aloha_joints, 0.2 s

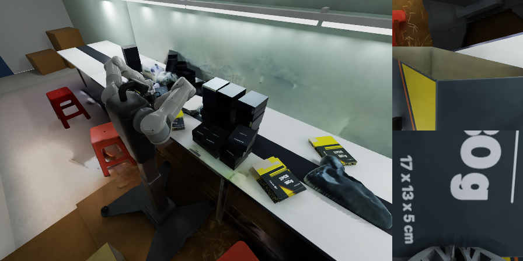R joints -163 105 141 -94 130 21 -19, 288 210 65, 12 37 -92, 95 -30 0, 0. L joints -38 -36 89 -84 78 -39 52, 319 329 91, -16 -53 -84, 21 81 -55, 80. Camera -295 -755 974, 52 52 -67, 69 -72 -1
[-0.669, -0.626, 1.557, -1.472, 1.364, -0.676, 0.899, 1.00, -2.836, 1.827, 2.455, -1.635, 2.272, 0.369, -0.331, 0.00]

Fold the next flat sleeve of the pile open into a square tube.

[-0.917, -0.633, 1.627, -1.729, 1.239, -0.755, 0.623, 1.00, -2.861, 1.740, 2.412, -1.762, 2.171, 0.169, -0.366, 0.00]
